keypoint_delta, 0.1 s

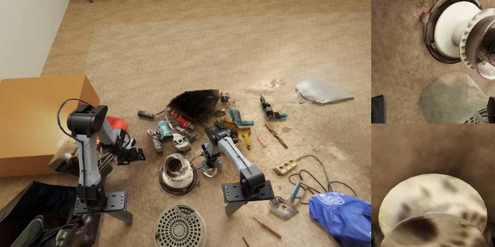R 151 1383 490, 0 100 1, 93 0 36, 97. L -282 1084 425, 37 93 2, 93 -37 8, 98. Camera 1412, -1 85 52, 100 1 0

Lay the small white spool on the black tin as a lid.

R501500498540500509461500480 L500500500504499500496502500
